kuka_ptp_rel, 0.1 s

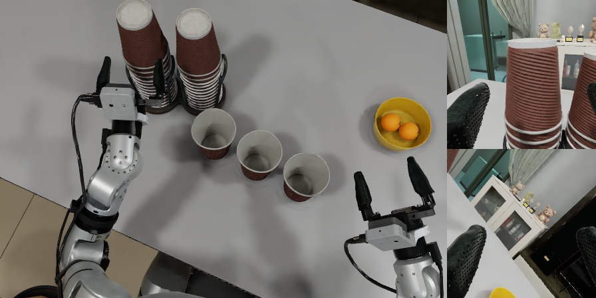R joints -4 -47 -6 -8 17 -13 28, 351 -167 279, 77 61 19, 34 -65 68, 75. L joints -14 32 8 -24 -33 35 30, 378 279 269, 93 33 15, 33 -94 0, 77. Camera 67 -16 961, 31 13 -94, 38 -92 0

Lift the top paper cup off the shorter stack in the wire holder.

R: GRIP(75.0)
L: PTP_REL {A1 -0.11, A2 -0.01, A3 0.01, A4 0.05, A5 0.00, A6 0.04, A7 0.02}
L: GRIP(78.0)
